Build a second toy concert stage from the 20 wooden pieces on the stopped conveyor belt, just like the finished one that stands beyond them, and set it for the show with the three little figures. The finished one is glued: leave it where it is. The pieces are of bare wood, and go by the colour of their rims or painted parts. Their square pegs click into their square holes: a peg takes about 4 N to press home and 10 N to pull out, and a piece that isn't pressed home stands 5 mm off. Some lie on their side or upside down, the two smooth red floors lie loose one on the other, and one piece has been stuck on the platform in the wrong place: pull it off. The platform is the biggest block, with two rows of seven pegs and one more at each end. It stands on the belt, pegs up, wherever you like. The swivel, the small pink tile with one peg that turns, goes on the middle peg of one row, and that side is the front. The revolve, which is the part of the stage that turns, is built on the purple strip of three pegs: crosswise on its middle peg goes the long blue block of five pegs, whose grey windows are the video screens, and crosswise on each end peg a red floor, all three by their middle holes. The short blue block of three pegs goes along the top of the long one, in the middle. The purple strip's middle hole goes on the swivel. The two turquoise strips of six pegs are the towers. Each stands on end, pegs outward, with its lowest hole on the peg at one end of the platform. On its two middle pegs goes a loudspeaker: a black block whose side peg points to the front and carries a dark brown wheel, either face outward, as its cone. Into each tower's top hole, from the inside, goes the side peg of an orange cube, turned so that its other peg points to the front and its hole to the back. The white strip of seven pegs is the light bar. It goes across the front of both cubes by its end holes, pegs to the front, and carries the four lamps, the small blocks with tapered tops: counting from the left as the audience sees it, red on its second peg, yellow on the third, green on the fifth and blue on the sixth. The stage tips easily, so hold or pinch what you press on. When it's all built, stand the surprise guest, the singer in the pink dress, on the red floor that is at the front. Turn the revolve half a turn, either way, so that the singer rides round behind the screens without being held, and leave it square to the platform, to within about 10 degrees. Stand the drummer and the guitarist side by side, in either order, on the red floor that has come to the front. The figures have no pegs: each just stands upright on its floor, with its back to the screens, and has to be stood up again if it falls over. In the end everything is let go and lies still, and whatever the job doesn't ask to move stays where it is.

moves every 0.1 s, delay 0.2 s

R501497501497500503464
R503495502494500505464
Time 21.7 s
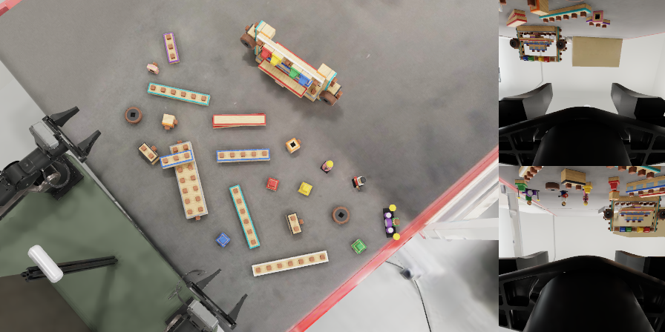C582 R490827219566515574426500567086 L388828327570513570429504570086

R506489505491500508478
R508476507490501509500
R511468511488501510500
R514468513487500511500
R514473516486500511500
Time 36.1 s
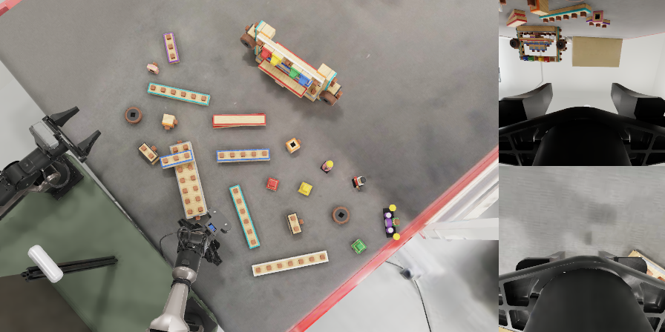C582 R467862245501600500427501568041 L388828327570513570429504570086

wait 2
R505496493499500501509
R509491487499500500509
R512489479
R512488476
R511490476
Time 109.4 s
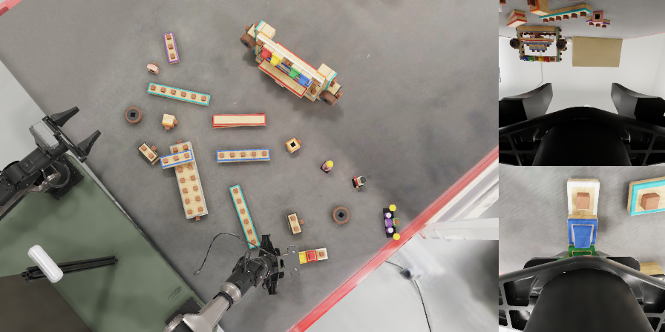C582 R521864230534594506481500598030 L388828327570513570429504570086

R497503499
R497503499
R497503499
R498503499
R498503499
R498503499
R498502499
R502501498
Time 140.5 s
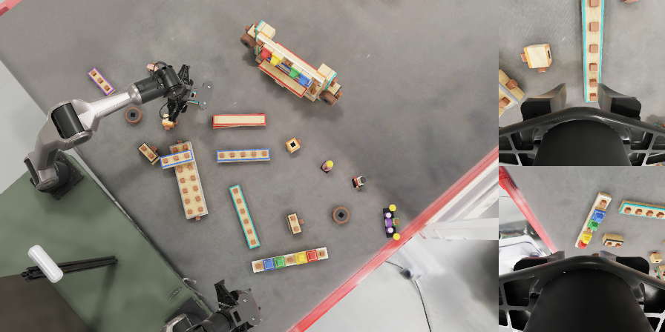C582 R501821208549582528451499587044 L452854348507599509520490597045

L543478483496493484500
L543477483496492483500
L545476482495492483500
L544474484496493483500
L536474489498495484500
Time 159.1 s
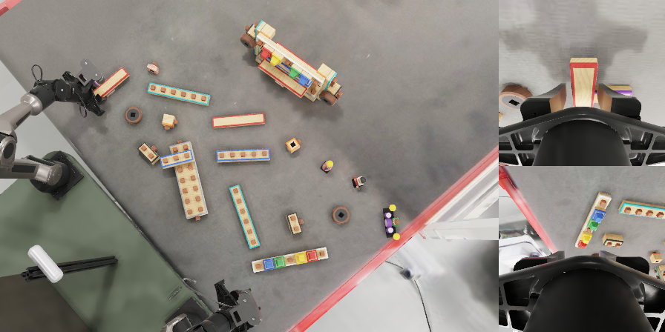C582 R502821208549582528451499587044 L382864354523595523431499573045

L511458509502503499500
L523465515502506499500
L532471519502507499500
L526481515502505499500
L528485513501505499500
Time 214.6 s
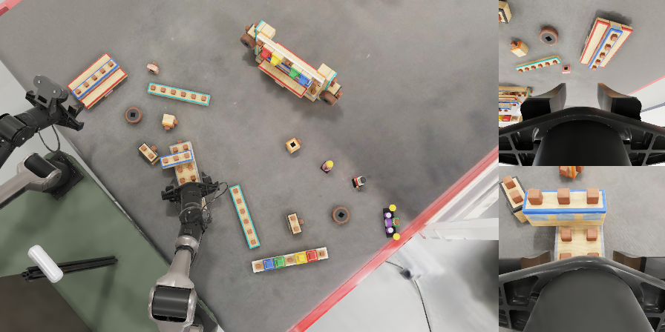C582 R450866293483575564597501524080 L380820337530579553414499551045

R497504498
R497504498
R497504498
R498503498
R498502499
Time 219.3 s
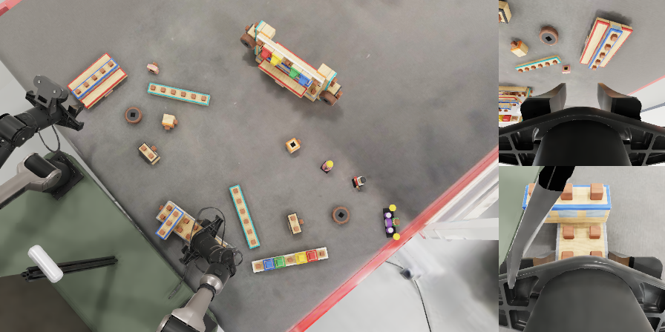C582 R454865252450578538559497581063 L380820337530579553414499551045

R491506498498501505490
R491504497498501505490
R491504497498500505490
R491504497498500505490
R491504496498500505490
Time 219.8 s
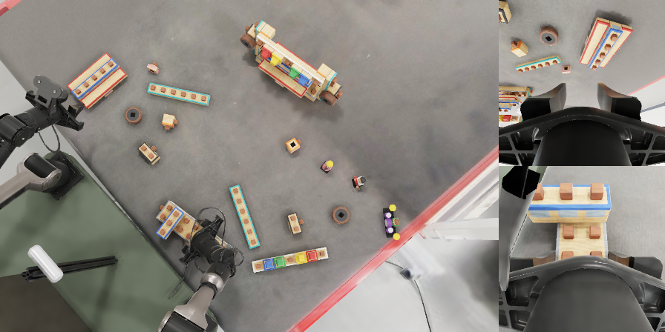C582 R454866252450577539559498581063 L380820337530579553414499551045

R492503496498500504490
R493502496498500503490
R494502496498500503490
R494502496498500503490
R495502496
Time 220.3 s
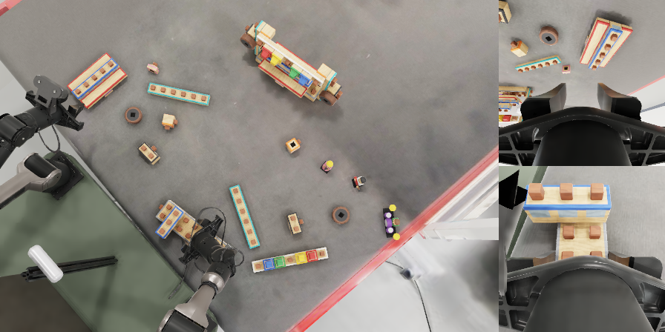C582 R453867252449576539560499580063 L380820337530579553414499551045

R495502496
R495502496
R496502496
R496502496 L507496500500504501510
R495502496 L514493499499508501510
R495502496 L525489497499513502505
R496502496 L533486495498517503500
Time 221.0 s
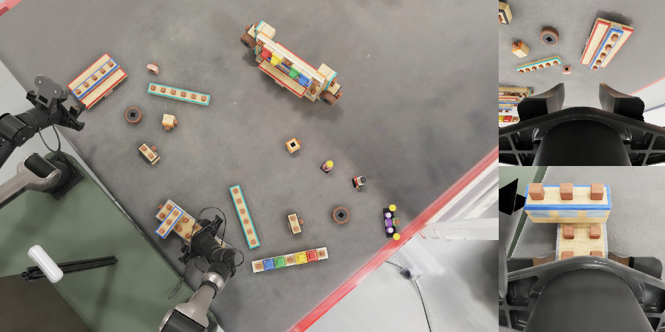C582 R453867252449576540560499580063 L382820338531580552415498553055

R496502496 L539488491497520504500
R496502496 L540489488497522504500
R496501496 L541491484498522504500
R496501496 L541492481498523505500
R496502496 L527493485498515503500
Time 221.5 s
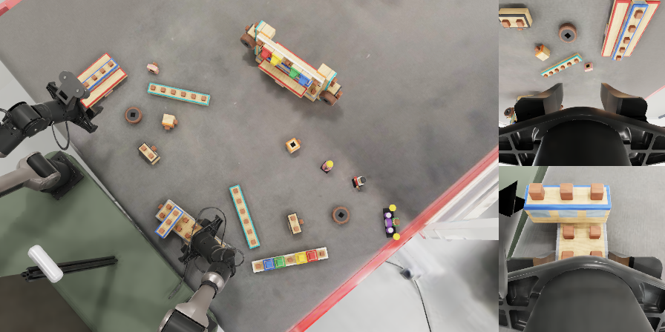C582 R453867252449576540560499580063 L398817336538584539433495574055

R496502496 L525494483498515503500
R497501496 L528495479498517503500
R497501496 L522495482498514502500
R497501496 L523496479498514503500
R497501496 L526496475498516503500
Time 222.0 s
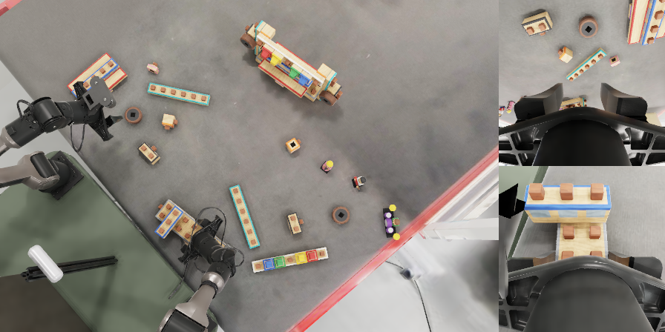C582 R453867252448576540560500580063 L411817330540587528452494588055

R497501497 L521496478499514503500
R497501497 L520496475499515503500
R498501497 L522497471498517503500
R498501497 L517496474498514502500
R498501497 L517498471498515503500
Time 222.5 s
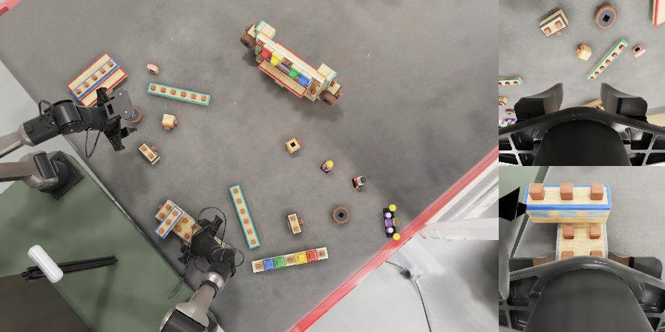C582 R452867252448576539561500580063 L421818323540590519472493596055

R498501498 L519499467499516504500
R499501498 L515498470499514503500
R499501498 L514498468499514503500
R499501497 L513499465498516503500
R499501498 L511498468498514503500
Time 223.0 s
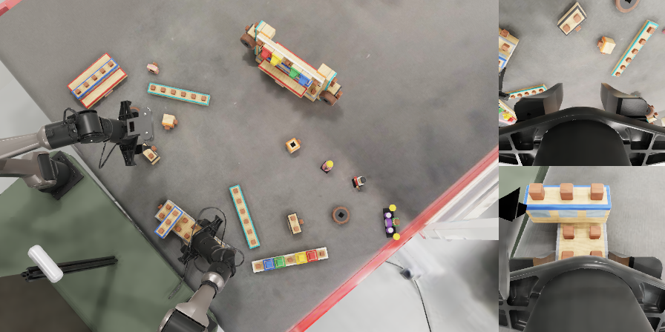C582 R452867252448576539561500579063 L432822311537592510494492600055

R498501498 L509499466498515503500
R498501497 L509500462499516504500
R499501497 L506499464499514503500
R499501498 L505500463499515504500
R498501498 L504501461498515504500
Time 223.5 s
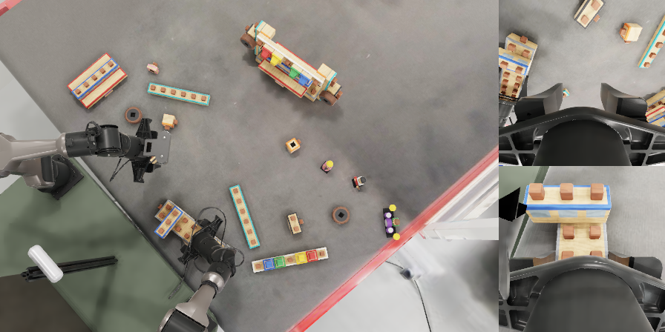C582 R452867252448576539561500579063 L439826299532595503513493599055

R498501498 L502500463498514504500
R499501498 L499500463498514503500
R499501498 L497499466499513503500
R499501498 L496497469499512503500
R499501498 L495494473499510502500
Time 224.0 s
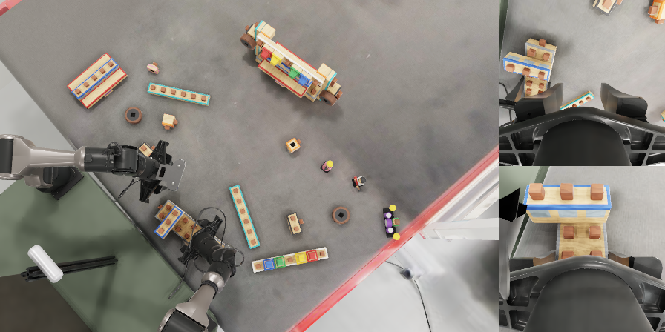C582 R452867252448576539561500579063 L443833286526597497532494594055

R499501498 L493490483498506501500
R499501498 L492489485498505501500
R499501498 L491489486498505501500
R499501498 L491489486498505501500
R499501498 L490489486498505501500
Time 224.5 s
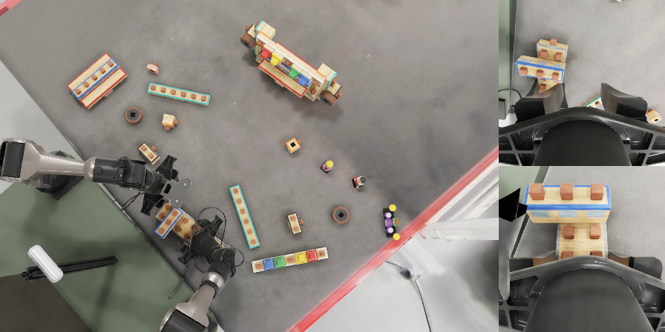C582 R452867252448576539561501579063 L445836279523597495541495591055

R499501498 L490488488498505501500
R499501498 L490488488498504501500
R499501498 L491487488498504501500
R499501498 L491486490498504500500
R499501498 L490485493498503500500
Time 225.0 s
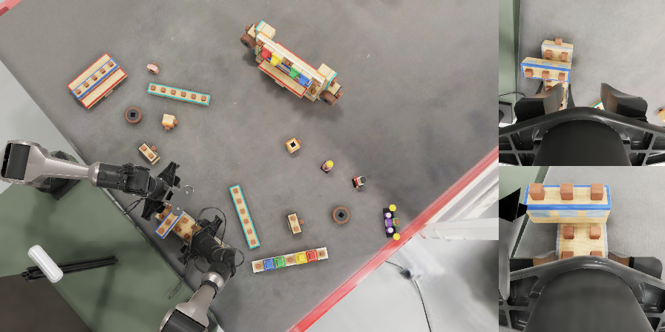C582 R452867252448576539561501579063 L445838275521598494546495589055

R499501498 L489484495
R499501498 L490484496
R499501498 L490484496
R499501498 L489484497
R499501498 L491485497
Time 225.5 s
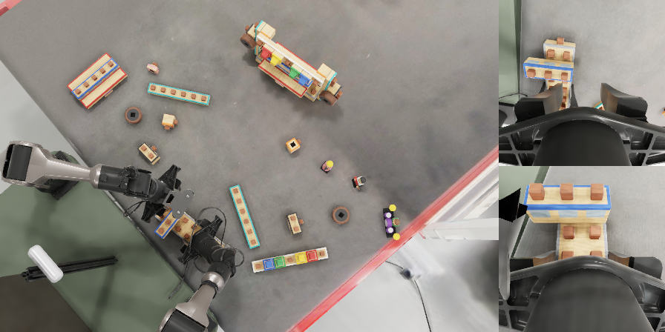C582 R452867252448576539561501579063 L445838274520598494547496588055

R499501498 L494488498
R499501498 L497493499
R499501498 L499497500
R499501498
R499501498
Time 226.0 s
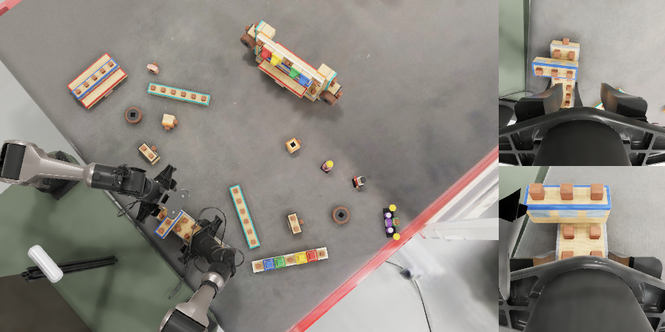C582 R452867252448576539561501579063 L442834273520598492548497588055

R499501498
R500501498 L501504491500503501500
R500501498 L502509481501506502500
R499501498 L501518474501509503500
R499501498 L499527473501510505500
R499501498 L500530480501507504500
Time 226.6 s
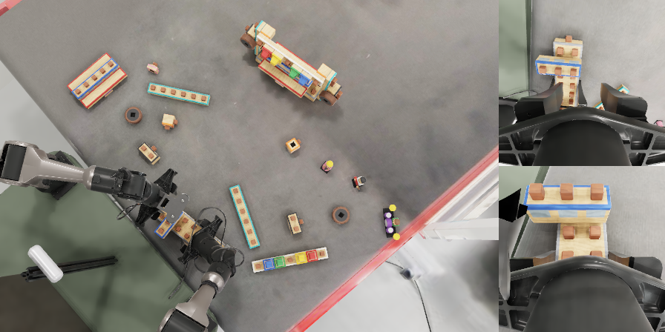C582 R452867252448576539561501579063 L442835269519598491553497585055

R499501498 L502531485501505503500
R499501498 L501523492
R499501498 L501522497
R499501498 L501522499
R499501498 L500519499
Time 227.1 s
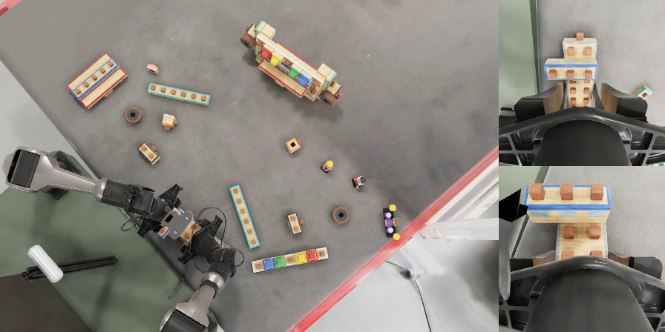C582 R452867252448576539561501579063 L443843263515598491559498580055

R500501498 L500519499
R500501498 L500518499
R499501498 L499516500
R499501498 L499516500
R499501498 L499516500
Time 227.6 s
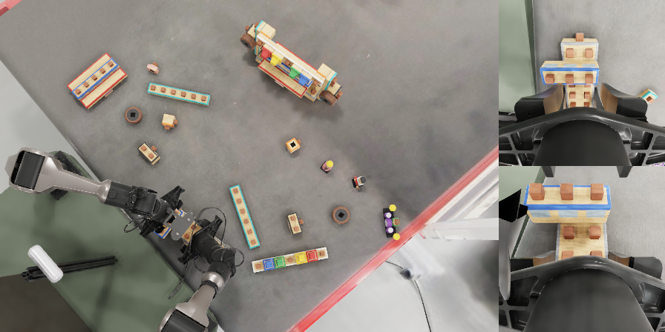C582 R452867252448576539561501579063 L443848262515598491559498580055

R499501498 L499514500
R499501498 L499514500
R499501498 L499514500
R500501498 L498513500
R500501498 L498511500
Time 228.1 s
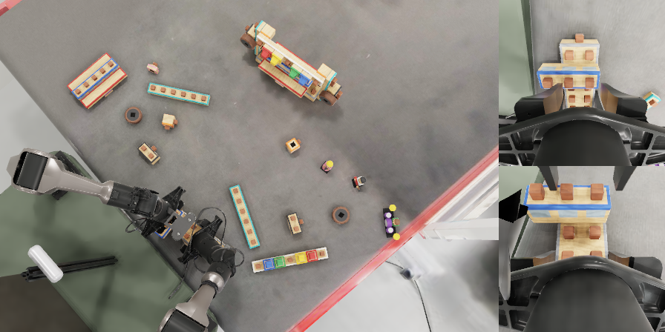C582 R452867252448576539561501579063 L444851262515598491559498580055

R500501498 L498508500
R499501498 L498507501
R499501498 L498507501
R499501498 L498507501
R499501498 L498506501
R499501498 L499504500
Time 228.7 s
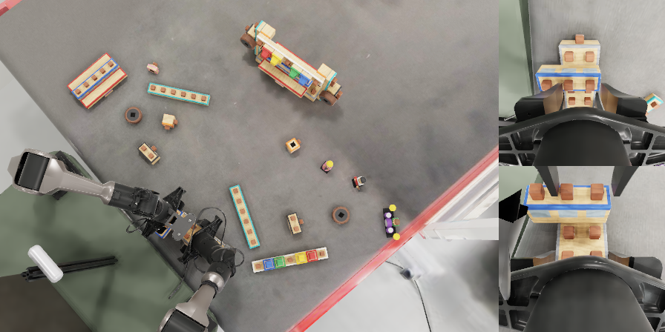C582 R452867252448576539561501579063 L443853262515599491559498580055

R499501498
hold
R500501498
hold
L500500500500500500476
R499501498 L500500500500500500476
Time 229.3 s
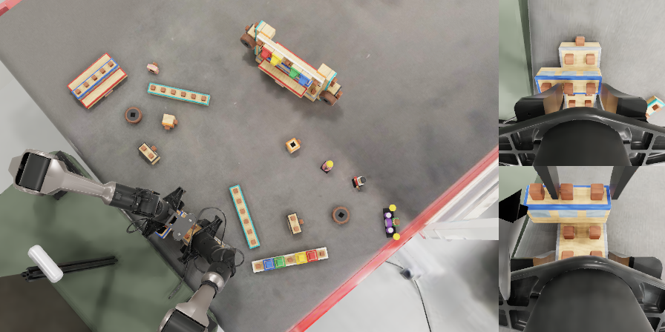C582 R452867252448576539561501579063 L443854262514599491559499580055

R499501498 L501500501500500499486
R499501498 L501500501500500499487
L500500501500500499487
hold
hold
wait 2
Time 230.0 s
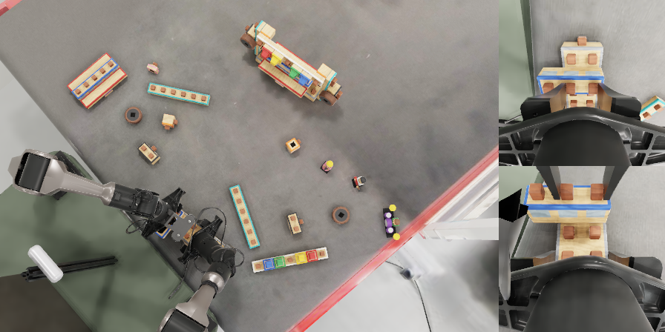C582 R452867252448576539561501579063 L443854261514599491560499580045

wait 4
R502511491497498497490
R505520483493498495490
R507528476491497493490 L502497499500500499490
R509536469488496490490 L504494499499500498490
R512539465487495488490 L506490498499499497490
R513542460486495487490 L508485497498499495490
R513544459486494487490 L511480496497499493490
R514545457485494486490 L514475495497499492490
R514544458486494486490 L516469494496499490490
R514544458486494486490 L518464493495499488490
R514544458486494486490 L520459492495499487490
R513544458486494486490 L522456491495499486490
R514544458486494486490 L523453491494499485490
R514544458486494486490 L522454491494499485490
R514544458486494486490 L523451490494499485490
R514544458486494486490 L524448490493499484490
R514544458486494486490 L525446490493499483490
R513544458486494486490 L526443489493499482490
R514544458486494486490 L527442489493499482490
R514544458486494486490 L526443489493499482490
R514544458486494486490 L526443489493499482490
R514544458486494486490 L526443489493499482490
R514544458486494486490 L526443489493499482490
R513544458486494486490 L526442489493499482490
R514544459486494486490 L526445490493499482490
R514544459486495487490 L525447491494499483490
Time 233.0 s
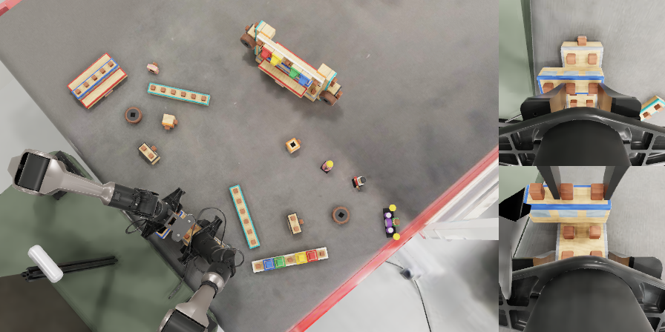C582 R452867252448576539560501580063 L443854261514598490559499580045

R514543460486495487490 L524451492494499483490
R500500500500500500490 L500500500500500500490
R500500500500500500490 L500500500500500500490
R502513491496499498490
R504509494497499497490
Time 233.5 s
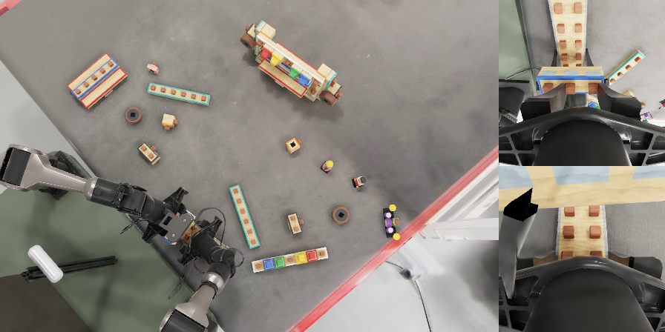C582 R452867251447576538560502580063 L452833258537591483558491581045

R503508494497500498490 L499507500
R504507494497500498490 L498511501501500503490
R504506494497500498490 L498511501501500503490
R503505494497500498490 L498510501501500503490
R503504494497499498490 L498509501
R503504495497499498490 L498507501
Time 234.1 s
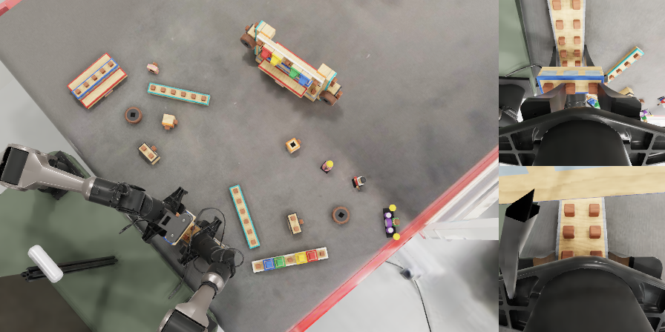C582 R452867251447576538560502580063 L452831258539590483558491581045

R503504495497499498490 L498505501
R503504495498499497490 L498503500
R503504495498499497490
R504504495498499497490
R504504495498499497490
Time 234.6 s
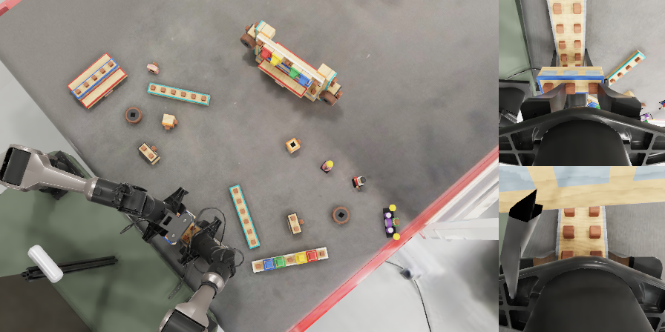C582 R452867251447576538560503580063 L452833258537591483558491581045

R504504496498499497490
R504502498499500498515 L501499507500497500490
R505501500500501498515 L503499513500494501490
R505500501500501498510 L505498524499488501490
R506497506502501497500 L507496532499485501490
R510492504502501497500 L507495539499481501490
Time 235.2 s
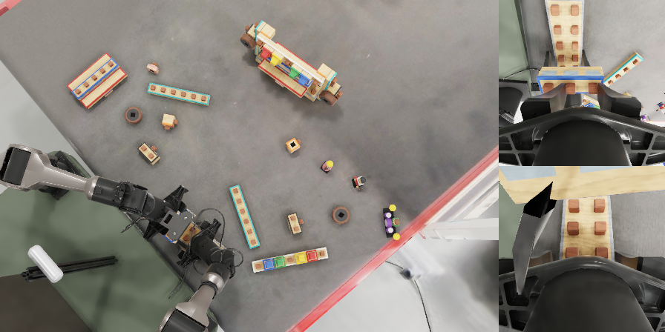C582 R451868249446577535559505580076 L453833261537591484554492584045

R514486501502501497500 L506495544498479501490
R514486502502501497500 L504495532499484501490
R520476500503501497500 L501494533499483500490
R525468498504501497500 L500494537498481500490
R523471501505501496500 L500494530499485500490
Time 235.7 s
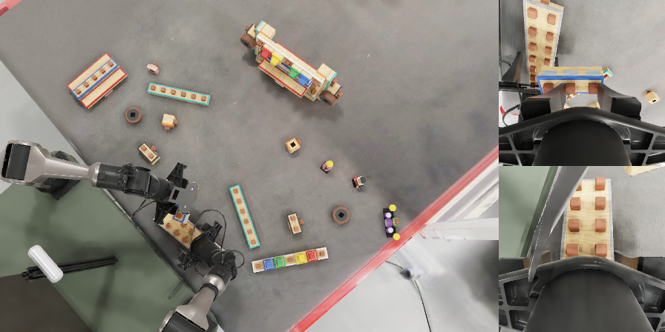C582 R452866246446577533559508580076 L455833275538592492531495595045

R525471497505498492500 L499494533499485500490
R529468492505496488500 L497494535499483500490
R528471494505496489500 L497494531499485500490
R528475492505494486500 L495495535499483500490
R529478490505491482500 L493495539499481501490
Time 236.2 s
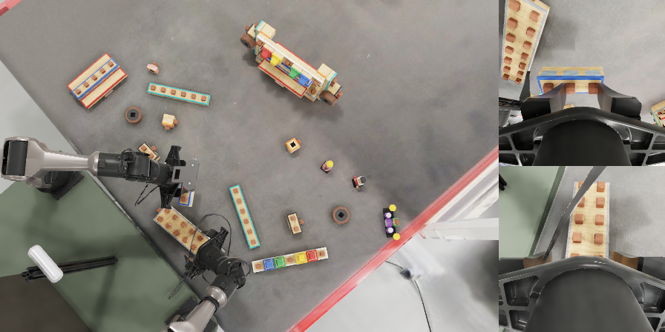C582 R459856240448580531555504584076 L456832288539592499507498600045

R525482495505493484500 L494495531500485501490
R527483494506492483500 L492495533500484501490
R530481492506491480500 L490495537499482500490
R527483496506493483500 L492495530500485500490
R529482495506492482500 L489496533500484500490
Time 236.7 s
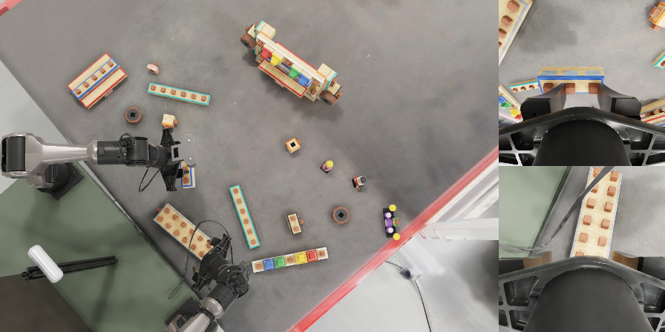C582 R465852233457587525542495590076 L454832301537593505484501599045

R532481493506491480500 L487497536499481501490
R529483497506493482500 L489497528500486501490
R532482497505492480500 L486497532500484501490
R535480496506491478500 L483498535500482501490
R532482499506494481500 L486498527500485501490
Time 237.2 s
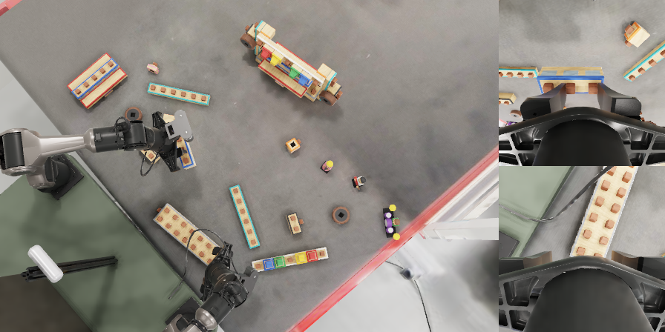C582 R471848227468593521529488595076 L450832313534593512462503592045

R533480498506493480500 L483498530500484501490
R536477497506491477500 L480498534500481502490
R540474494506489474500 L475499539499478502490
R541472492505487472500 L472500542499476502490
R540471491504487472500 L470501540499476502490
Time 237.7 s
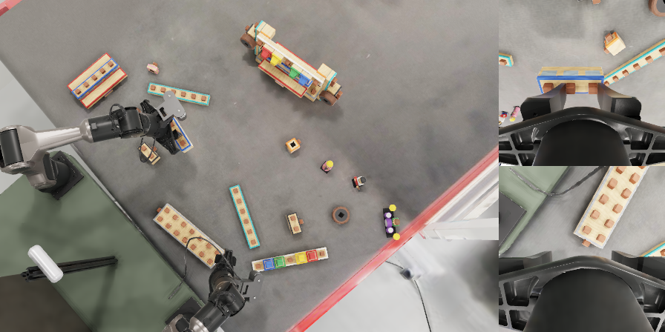C582 R479844221484597519512483598076 L444832325530594518439505579045

R540470491504486472500 L469501538499476503490
R539469491503486472500 L467502536499476503490
R538467492503486471500 L465502534499475503490
R538466493503486470500 L464503532499475503490
R538465495503486470500 L462503531499476503490
